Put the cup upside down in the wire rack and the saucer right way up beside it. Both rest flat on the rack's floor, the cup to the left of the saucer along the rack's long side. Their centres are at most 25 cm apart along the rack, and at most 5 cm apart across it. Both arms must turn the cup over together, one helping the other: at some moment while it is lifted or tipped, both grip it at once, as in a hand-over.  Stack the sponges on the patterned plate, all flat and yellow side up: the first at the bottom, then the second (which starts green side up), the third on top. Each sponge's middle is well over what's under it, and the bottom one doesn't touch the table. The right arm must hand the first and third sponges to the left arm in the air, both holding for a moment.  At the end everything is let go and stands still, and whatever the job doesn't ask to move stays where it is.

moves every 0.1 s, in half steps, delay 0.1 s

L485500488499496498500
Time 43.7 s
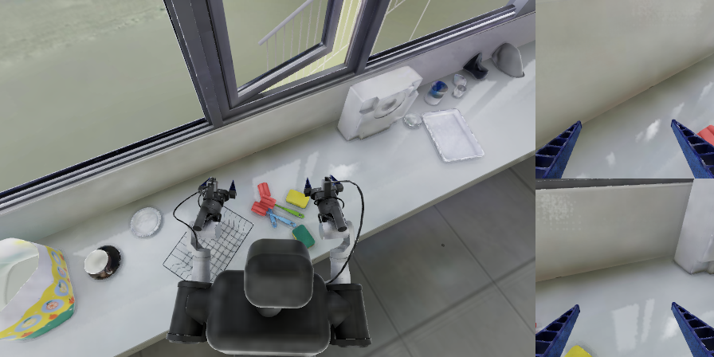C564 R548774388485524596599499515104e561773258 L436781387513529595599503486103e427774256

L470502477496492497500
L432506449493484495494e469494451
L405506427492478493494e454490431
L390510414490474494492
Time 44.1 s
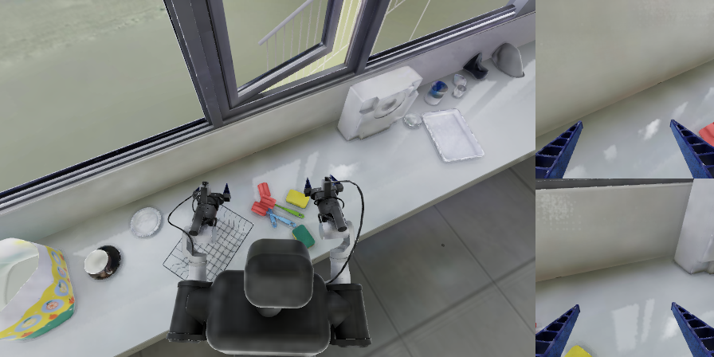C564 R548774388485524596599499515104e561773258 L427781380506532595600499494100e424773250

L388506411491472491495
L383506409490472489493e465476421
L383508409488472490495e457468423
L384506408490472494492
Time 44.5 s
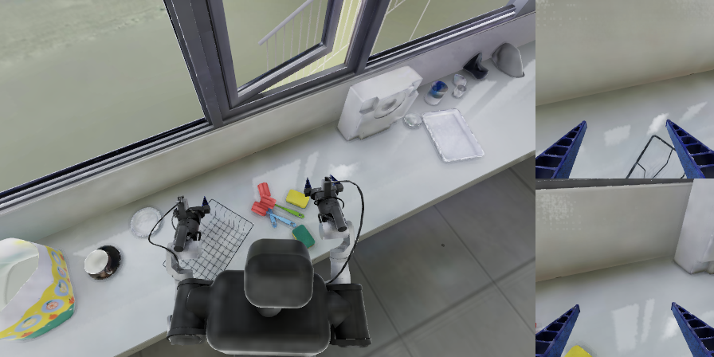C564 R548774388485524596599499515104e561773258 L403783361490539591599491515091e418770235

L384506408489472492494
L382508407488472490492
L382506407489472492494e470458441
L381508405489472492492e472456445
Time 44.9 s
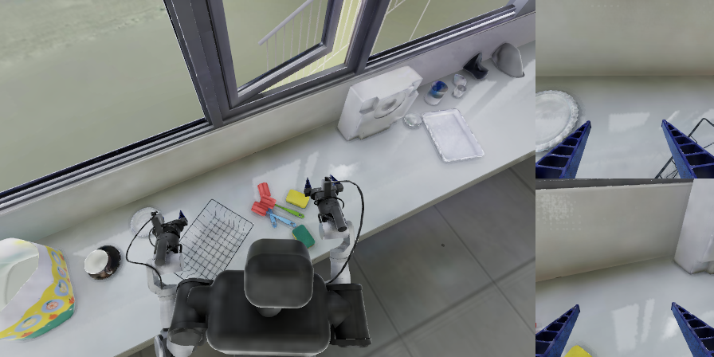C564 R548774388485524596599499515104e561773258 L376785340473548583592486538080e412762221

L382508407489472492495
L381508405489470492493
L381508405489472492494
L381508405488472490492
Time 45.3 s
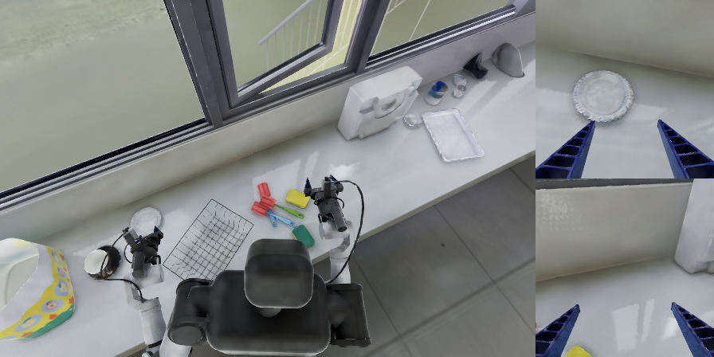C564 R548774388485524596599499515104e561773258 L355786323463555575583483554072e408755213

L381508405488470490494
L384506406488470490492
L383508404488472490495
L380508404489472492493
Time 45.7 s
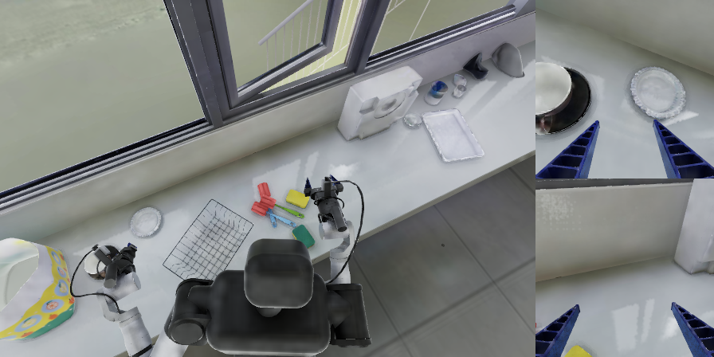C564 R548774388485524596599499515104e561773258 L328788302453565559566482573061e400746210

L382508403488470490495
L391514412488472490492
L397520420489474492494
L424544451492478493500
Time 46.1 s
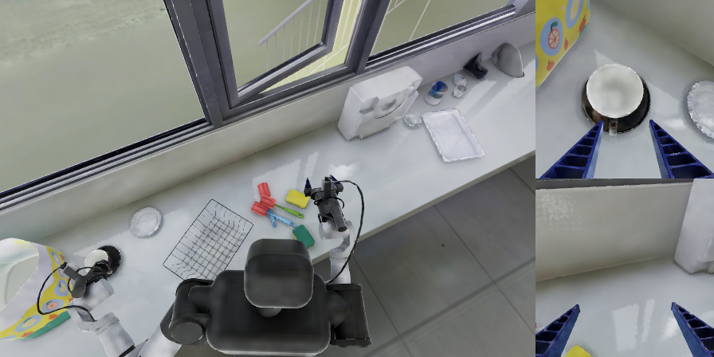C564 R548774388485524596599499515104e561773258 L305791284447573543549485586051e393741213

L444560477495480494500
L470562497496488493500
L485550505498494496500
L494526505
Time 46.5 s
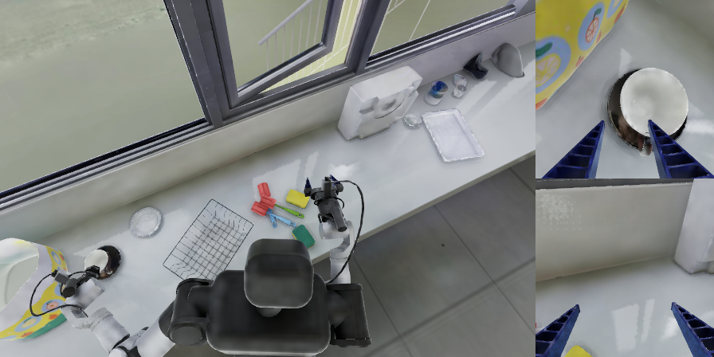C564 R548774388485524596599499515104e561773258 L297801281445576536541486590051e389742219

L500508504
hold
hold
L496512504500494500494
L489524510500488500494
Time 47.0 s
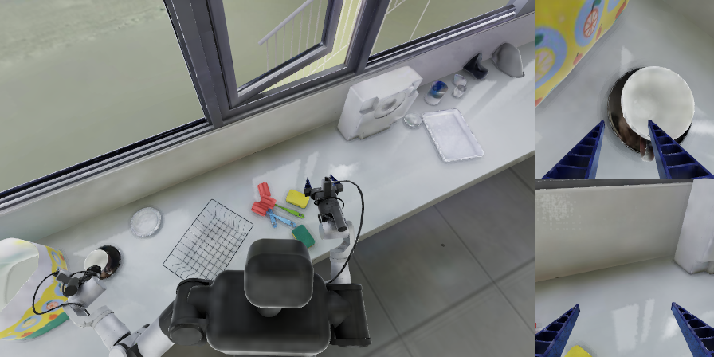C564 R548774388485524596599499515104e561773258 L297803281445576535539486591050e388743222

L486538516500486500486
L479544517500486500489
L481536516501492497488
L486526512501498497492
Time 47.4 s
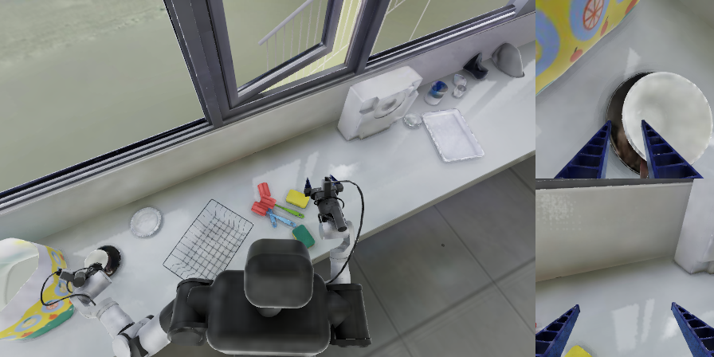C564 R548774388485524596599499515104e561773258 L293811284442576530530486594034e387746228

L491514504500500500468
L496508502500500500471
L498502501500500500486
L500504500500500500491
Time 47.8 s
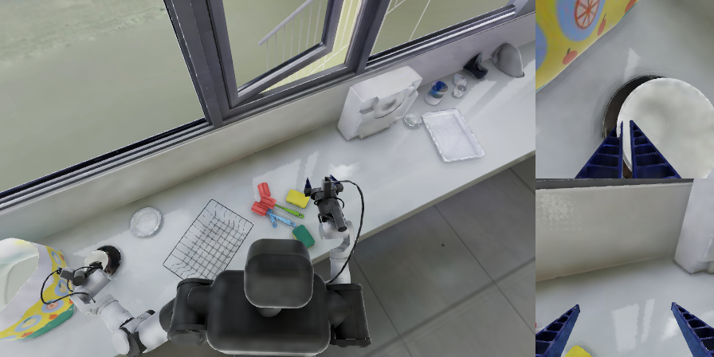C564 R548774388485524596599499515104e561773258 L291813285442576530530486594010e386746232

L502504499500500500491
L502504499500500500491
L502488499
L502474499
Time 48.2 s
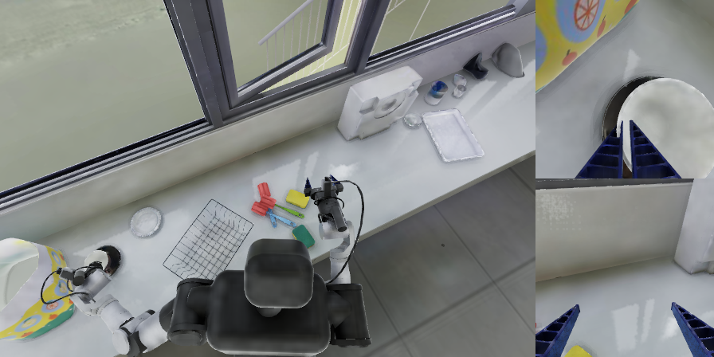C564 R548774388485524596599499515104e561773258 L291813285442576530530486594009e386746231

L498444496
L497418499
L495424503
L495450503
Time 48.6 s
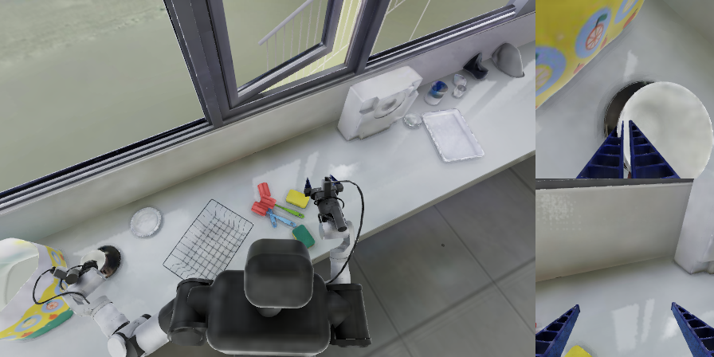C564 R548774388485524596599499515104e561773258 L292802285442576529530486594008e385743228

L497478499
L496488502
L498494501
L498494501
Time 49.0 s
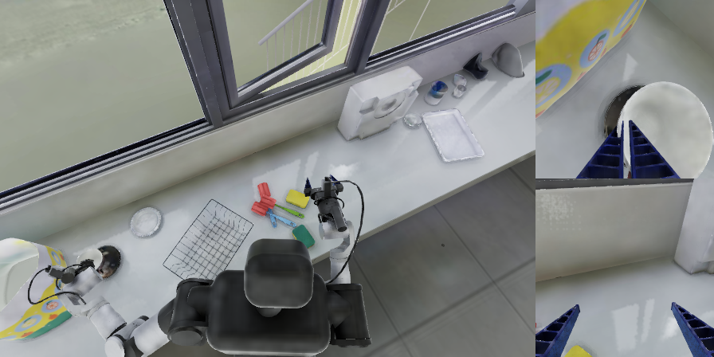C564 R548774388485524596599499515104e563772257 L292798285442576530530486594008e385741226

L498494501
L498494501
L497496499
L497496499
L497496499
L497496499
L497496499
L498496501
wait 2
R484498490500494500500 L517492507499506498493
R468496480501488502500 L534486514501514497493
R431492461499472503500e560486481 L574476528503528496493
R402488442499460503500e580478480 L607468536502540495493
R385486430499456503500 L623460544502546495493
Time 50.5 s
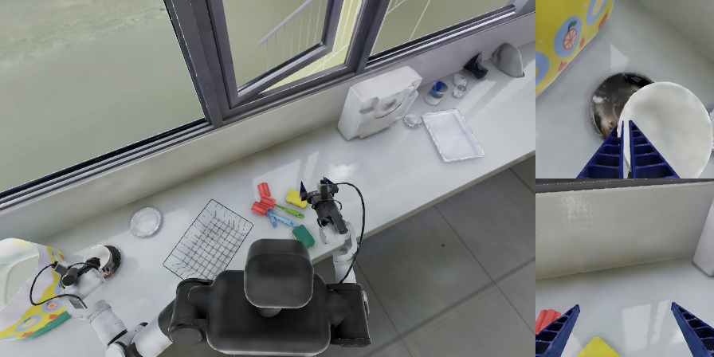C564 R537773382471524593596501530104e569771256 L303794289450577539544484589008e387740221

R376488428499454503500 L627458544502548495493
R376484428500452504500 L630458545501548493493
R376484428500452504500 L630458545501548493493
R376482428502452504500 L631458546504548494493
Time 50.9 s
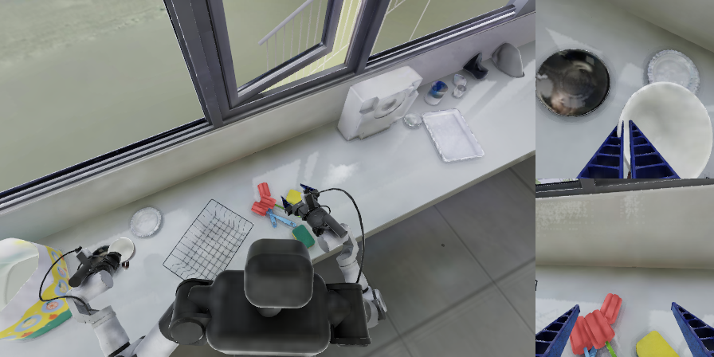C564 R512770367441523577580505560104e580766256 L331785299471579554571480567008e390738213

R376484426500450504500 L630458545504548494493
R376484428500452504500 L630458545503548492493
R380486430499452503500 L630458545501548493493
R379486429499452503500 L630460545502548495493
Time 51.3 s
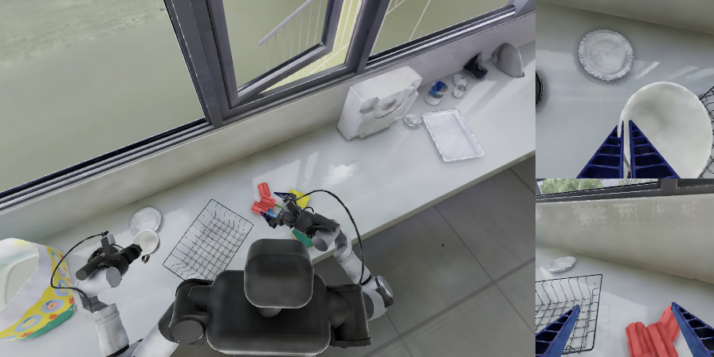C564 R485766351416520551553507584104e584762266 L359777309497578562589474538008e390735212

R382488430499452503500 L632458548504550494493e476504537
R378488427500452504500 L633460547503550492493e471504548
R379488429500452504500 L634458549503550492493
R385488430497454504500 L630460545503548492493
